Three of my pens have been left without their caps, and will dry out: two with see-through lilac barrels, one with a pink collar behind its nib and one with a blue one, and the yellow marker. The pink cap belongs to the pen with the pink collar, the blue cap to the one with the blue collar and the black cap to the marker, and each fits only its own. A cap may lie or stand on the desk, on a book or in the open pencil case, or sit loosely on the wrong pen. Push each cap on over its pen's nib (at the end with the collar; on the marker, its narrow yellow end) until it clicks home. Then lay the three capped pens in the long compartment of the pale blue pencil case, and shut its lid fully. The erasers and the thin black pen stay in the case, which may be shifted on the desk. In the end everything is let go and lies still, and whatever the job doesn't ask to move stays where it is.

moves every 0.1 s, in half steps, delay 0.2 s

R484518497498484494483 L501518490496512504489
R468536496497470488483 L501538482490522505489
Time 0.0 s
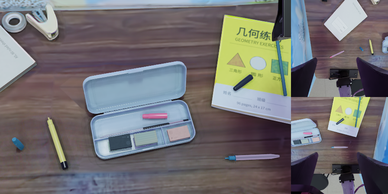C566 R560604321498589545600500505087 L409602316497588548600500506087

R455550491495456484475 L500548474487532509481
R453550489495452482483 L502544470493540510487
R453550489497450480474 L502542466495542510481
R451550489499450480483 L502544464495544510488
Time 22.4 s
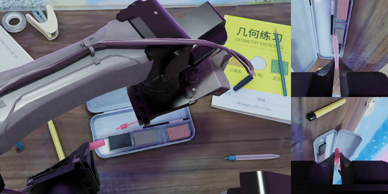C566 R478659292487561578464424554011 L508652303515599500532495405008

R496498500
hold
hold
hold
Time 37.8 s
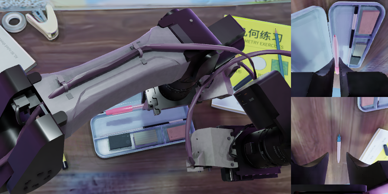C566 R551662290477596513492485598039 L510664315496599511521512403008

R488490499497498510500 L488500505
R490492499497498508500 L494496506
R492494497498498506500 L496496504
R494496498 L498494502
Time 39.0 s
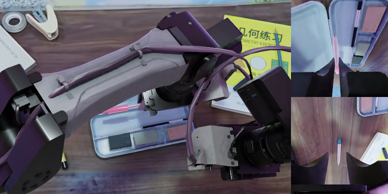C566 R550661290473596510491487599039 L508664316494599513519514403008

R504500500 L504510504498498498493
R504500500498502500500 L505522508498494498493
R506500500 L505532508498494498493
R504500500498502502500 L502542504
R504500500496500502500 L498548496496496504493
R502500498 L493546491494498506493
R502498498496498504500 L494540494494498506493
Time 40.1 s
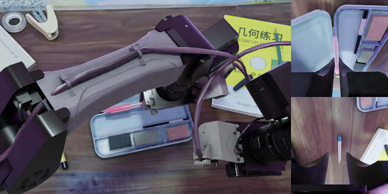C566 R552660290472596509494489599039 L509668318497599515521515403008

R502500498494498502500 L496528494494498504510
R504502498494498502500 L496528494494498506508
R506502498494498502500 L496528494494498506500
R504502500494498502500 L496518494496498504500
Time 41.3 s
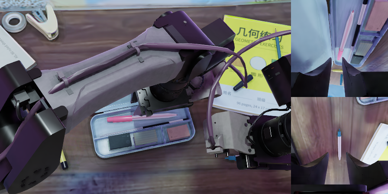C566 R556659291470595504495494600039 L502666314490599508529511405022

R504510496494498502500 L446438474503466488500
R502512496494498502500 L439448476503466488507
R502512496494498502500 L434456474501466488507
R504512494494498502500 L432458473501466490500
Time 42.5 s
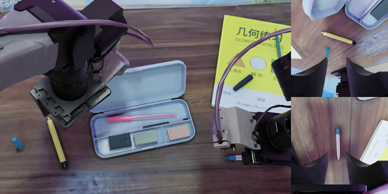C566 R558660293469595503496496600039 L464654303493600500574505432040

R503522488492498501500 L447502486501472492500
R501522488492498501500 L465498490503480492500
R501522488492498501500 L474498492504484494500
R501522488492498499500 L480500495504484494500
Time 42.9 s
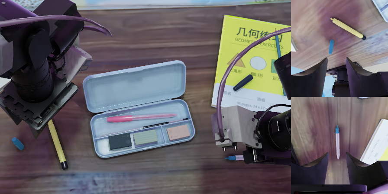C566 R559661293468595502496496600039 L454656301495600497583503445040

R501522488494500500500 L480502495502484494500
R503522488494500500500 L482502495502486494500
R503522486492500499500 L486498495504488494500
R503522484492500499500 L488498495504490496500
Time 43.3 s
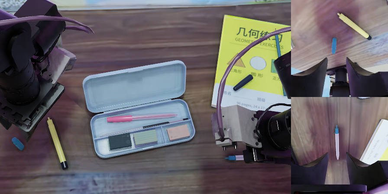C566 R558661294468595502496496600039 L450658300496600496587501451040

R503524484492500499500 L490496497504490496500
R503524484492500499500 L490498499504490496500
R503520486492500499500 L492496499504492496500
R501512492 L496492500506494496500
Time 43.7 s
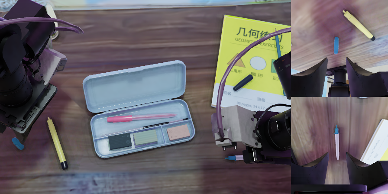C566 R559663293469595501496498600039 L448660299497600495590501456040

R500506496 L500490500506498496500
L502488500506498496500
L502488500506498496500
L502488502506498496500
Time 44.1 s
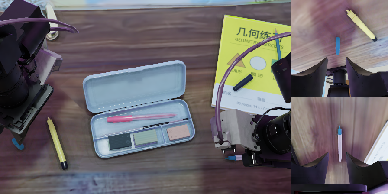C566 R559664292469595499496500600039 L447660299497600495590501457040

L502490502506498496500
L502492502
L502496500
hold
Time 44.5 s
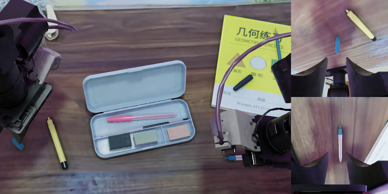C566 R559664292468595499496500600039 L447659299498600498591501458040

hold
hold
R499518508500498502500 L500516494
R501536516 L499532490
R501532508 L497528488
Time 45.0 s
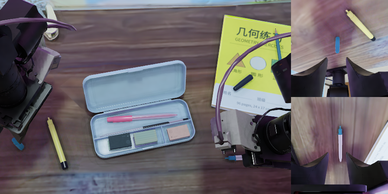C566 R559665293468595500496499600039 L447660300499600499591500458040

R500526498 L499528492
R498520500 L502528500
R498518498 L502528498
R498518496 L500528494
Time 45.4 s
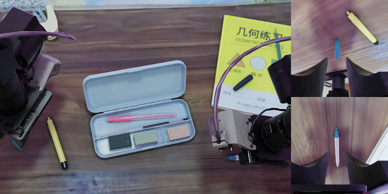C566 R559670294468595499495499600039 L447665299499600500591500459040

R496518498 L500528494494502502500
R496514498 L500524494494502504500
R496514496 L500522494494502504500
R496514496 L500524494494502504500
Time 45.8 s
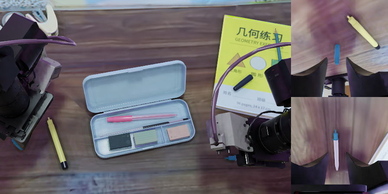C566 R559673294468595499495499600039 L447667299500600501591500459040

R496516496 L498524494494502504500
R496512496 L498524494492502503500
R494510496 L498518494492502503500
R494508496 L500516494494502504500
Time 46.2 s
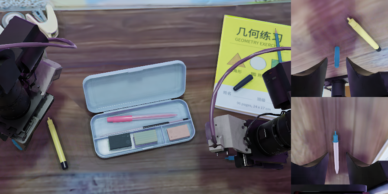C566 R559676294468595499495499600039 L447669299500600501591500459040

R496508496 L500514494494502504500
R496508496 L498514494494502504500
R496508496 L498514496494502504500
R496508496 L500510496
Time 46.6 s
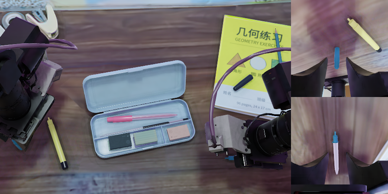C566 R559676294467595499495499600039 L447670299500600500591500459040

R496508496 L500506498
R496508496
R496508496
R496508496
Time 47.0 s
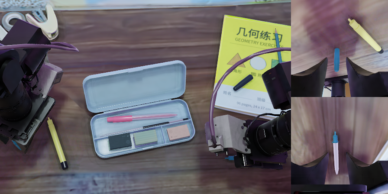C566 R559676294467595499495499600039 L447671298499600498591500459040

R496508496
R496508496
R496508496
R496508496
R496508494
R496508494498498500460 L500500502500500500460
R496508494498498500460 L500500500500500500460
R496506494496496498483 L500498500500500500483
R499504492496498498492 L500498502500500500490
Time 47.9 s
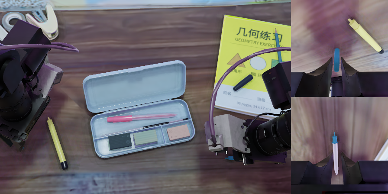C566 R559676295467594500496499600008 L447671298499600497591500459011

R500504494496498498492 L500498502502500500490
R500506494496498498492 L500498502502500500490
R499484492 L500482502
R499462492 L502464500
R482432493497498508492 L530426498501500484490
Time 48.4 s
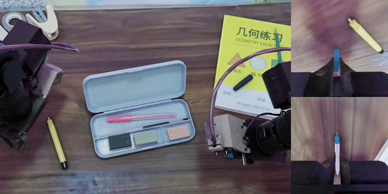C566 R559676294467594499496499600008 L447671298498600497591500459011

R461404511505500520492 L560392504504498466490
R443390516508502533492 L588370504509498451490
R435392508503504538492 L602364497508496444490
R430394497501506540492 L607368487504496444490
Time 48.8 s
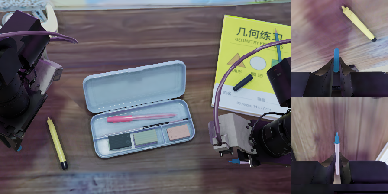C566 R557666291462592494495505600008 L451659296506600494591492459011

R426394493499506540492 L609370483500496444490
R423394489497506542492 L610370477498496444490
R419394485495506542492 L612368473498496444490
R419394481493506542492 L612368469496496444490
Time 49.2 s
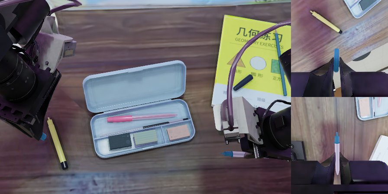C566 R548652289446584494497505600008 L466641295530595494586470459011

R417394476491506542492 L613368465496494444490
R419394477489506541492 L615372464494494441490
R420394475487506541492 L619372464492494439490
R417392478489506539492 L619378462490496439490
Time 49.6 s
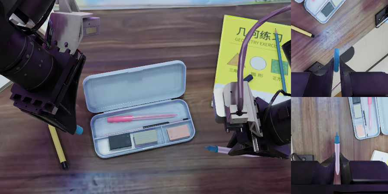C566 R537640287431572492497508600008 L483626292553585495577450460011

R420390475487506539492 L615382458488496441490
R445416476488504527492 L573410461487498457490
R471444478487504515492 L530436466488498475490
R485464485491502507492 L508456476491498487490
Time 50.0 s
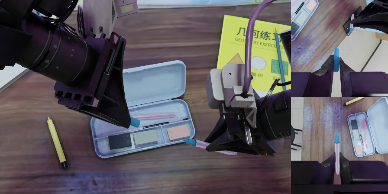C566 R525628285419558492497510599008 L501613290574567495561430462011

R489468491498500506492 L503464482497500490490
R488468493502500506492 L503466484501502490490
R490468495504498506492 L503466486503502490490
R492474495504498506492 L501470488503502490490
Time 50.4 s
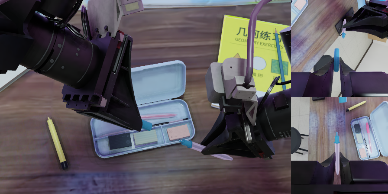C566 R524626284418557490499515599008 L502611288575565493560427467011

R496484498 L500476494503502492490
R498492498 L502486498
L502494502
hold
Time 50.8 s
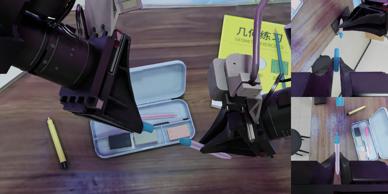C566 R524623284417555491498513599008 L502607287578562493557425466011

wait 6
L500504502
hold
L508502497
L516498493500500502490
L518502493
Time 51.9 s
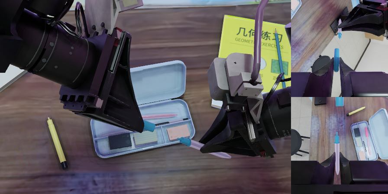C566 R523623284417554491497513599008 L502607287578562493556425465011

L518508499
L514518503498496506490
L512520505498496506490
L510522505498496506490
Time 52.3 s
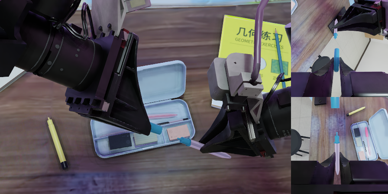C566 R523623284417554491497513599008 L505605285579561493555424464011

L510524503498498506490
L510526501495498508490
L510530501495498508490
L510530503495496508490
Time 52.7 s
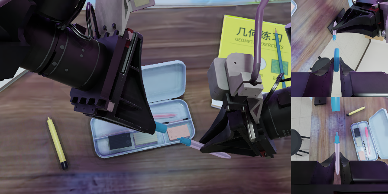C566 R523623284417554491497513599008 L506605285580560493554424463011

L510532503495496508490
L510536501493498510490
L510538501493498510490
L506538500493498510490
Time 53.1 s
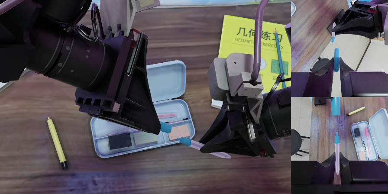C566 R523623284417554491497513599008 L508605285580560494554424462011

L504534500493496508490
L500532500493496510490
L498534498493498510490
L498536498493498510490
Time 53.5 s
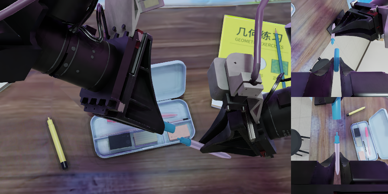C566 R523623284417554491497513599008 L509606286580559494553424463011

L498536498493498510490
L498532498493498510490
L500522500495498508490
R496496498 L502518500
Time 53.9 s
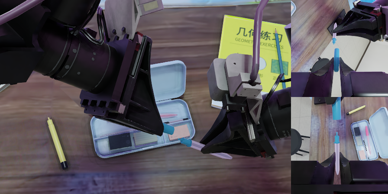C566 R524623284417556491498513599008 L508608286579561494555425464011

R496496498 L502516500
R496496496 L502512498
R494494496 L502510498
R494494494 L502508500
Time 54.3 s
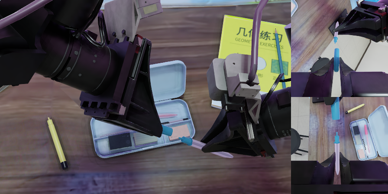C566 R524624284418557492499513599008 L508609286578562494557425465011

R494494494 L502508500
R494494494 L502508500
R494494494 L502508500
R494494494 L502508500
R494494494 L502508500
R494494494 L502508500
R496496494 L502508500
R496496494 L502508500
R494494494 L502508500
R494494494 L500508502498502498490
R496496494 L498510502496504494490
R496494494 L496512502496504494490
R494494496 L498508502498504494490
R504506498 L492500505
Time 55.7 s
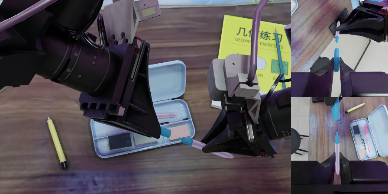C566 R523622284416553491497512599008 L509611285579560490554423466011

R508510503501504492492 L489502509
R508510505501504492492 L489502509
R508510505501504492492 L489504509
R508508505501504492492 L489504511
